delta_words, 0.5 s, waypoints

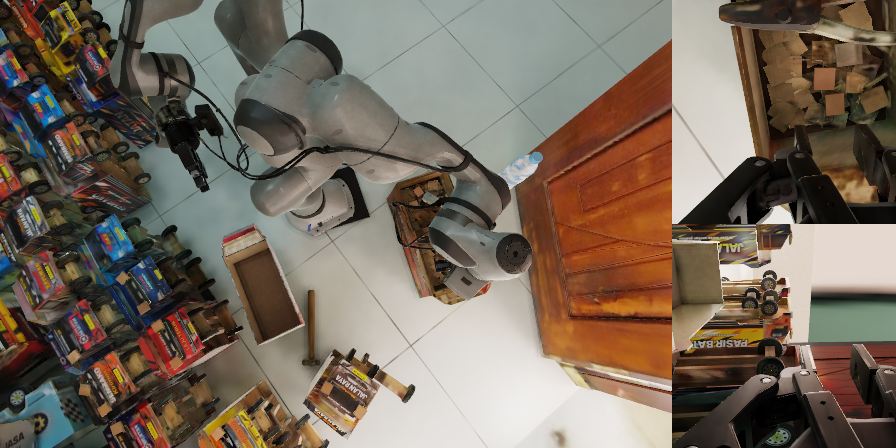R -326 911 299, 44 -5 -90, -3 -100 4, 29. L 307 986 110, 0 100 6, 99 -1 13, 34. Camera 1229, 1 98 21, 100 -1 0

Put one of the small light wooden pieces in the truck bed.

R left 1 tipaway 0 open 1 L right 16 down 6 away 16 tipaway 0
